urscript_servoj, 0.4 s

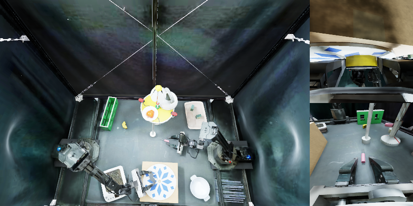R joints -17 33 66 -3 -83 0, 91 -105 11, 21 94 -28, 97 -22 0, 34. L joints -37 18 25 82 46 61, -154 3 104, 31 -78 -55, 93 36 2, 54. Camera -204 -2 1250, 43 0 -90, 1 -100 1
servoj([-0.2894, 0.5729, 1.1467, -0.0546, -1.4498, -0.0036]) # right
rq_move(126) # right
servoj([-0.6469, 0.3058, 0.4360, 1.4253, 0.8087, 1.0559]) # left
rq_move(49) # left

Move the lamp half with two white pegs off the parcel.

servoj([-0.2954, 0.5308, 1.1866, -0.0690, -1.4551, -0.0052]) # right
rq_move(124) # right
servoj([-0.6462, 0.2804, 0.4320, 1.4210, 0.8119, 1.0673]) # left
rq_move(204) # left
